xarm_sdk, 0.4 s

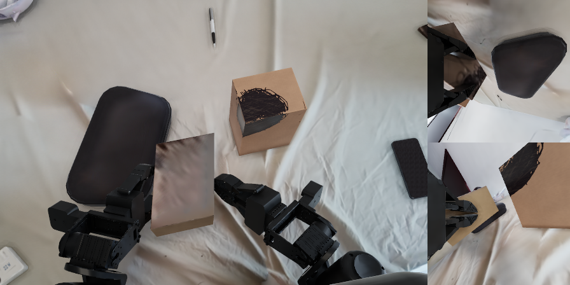R 365 -19 137, 74 57 -37, -52 13 -85, 5. L 397 120 138, 58 -44 -68, 69 -18 70, 66. Camera 151 45 904, 37 -9 -92, -23 -97 0
right.set_servo_cartesian([364.9, -18.7, 137.3, -113.4, 23.0, -62.2])
right.set_gripper_position(42)
left.set_servo_cartesian([397.0, 119.7, 138.4, 134.0, 11.5, 63.7])
left.set_gripper_position(597)

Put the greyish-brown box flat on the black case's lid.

right.set_servo_cartesian([404.4, 30.5, 166.4, -112.1, 23.6, -64.3])
left.set_servo_cartesian([445.8, 146.9, 160.4, 133.8, 12.0, 58.8])
left.set_gripper_position(593)
